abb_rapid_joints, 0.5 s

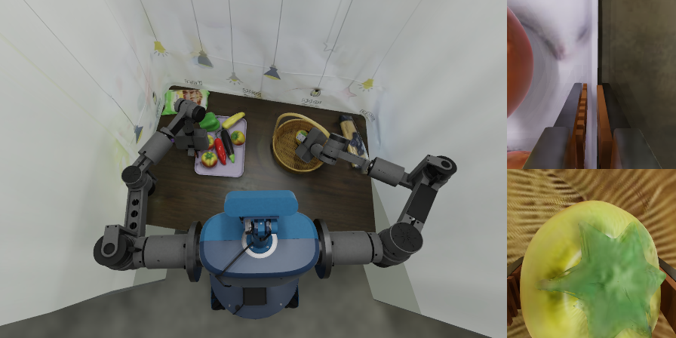R joints -2 52 -99 42 60 17, 493 -223 50, 64 13 -76, 66 -58 46, 60. L joints -7 87 -36 -97 99 152, 429 264 21, -29 -2 -96, 7 100 -4, 5. Camera -25 23 1173, 32 -2 -95, -2 -100 1
T_ROB_R: MoveAbsJ [-2.5,51.7,-98.5,42.4,59.5,16.5], vmax, fine, tool0;
T_ROB_R: g_MoveTo 60.1;
T_ROB_L: MoveAbsJ [-6.6,86.7,-36.0,-97.4,99.3,151.6], vmax, fine, tool0;
T_ROB_L: g_MoveTo 5.1;

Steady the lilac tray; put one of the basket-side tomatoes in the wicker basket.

T_ROB_R: MoveAbsJ [-2.8,52.1,-98.3,41.9,59.7,17.1], vmax, fine, tool0;
T_ROB_R: g_MoveTo 68.0;
T_ROB_L: g_MoveTo 0.0;
